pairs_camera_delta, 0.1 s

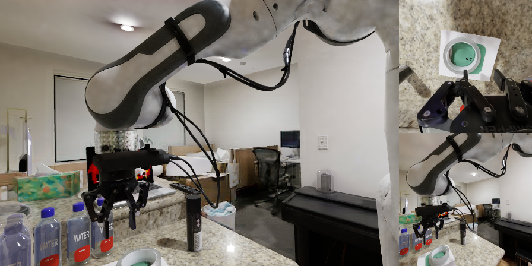R -177 213 431, 4 100 0, -76 3 -65, 53. Camera 377, -2 -100 2

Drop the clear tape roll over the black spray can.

position x=+4 y=+8 z=-9 rotation rx=-0.8 ry=+2.0 rz=+0.5 grip=-1
